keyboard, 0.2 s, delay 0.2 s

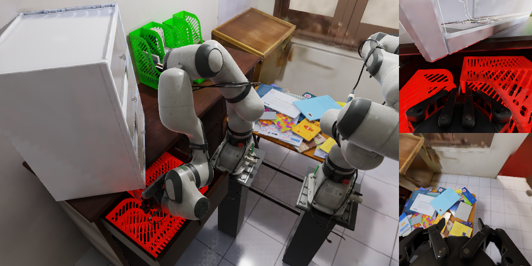R 747 663 962, 20 89 42, 88 3 -48, 89. L -269 964 601, -70 55 47, 59 5 81, 17. Camera 1047, -3 70 71, 100 4 0

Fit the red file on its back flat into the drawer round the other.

L> d14 r11 s9 x1
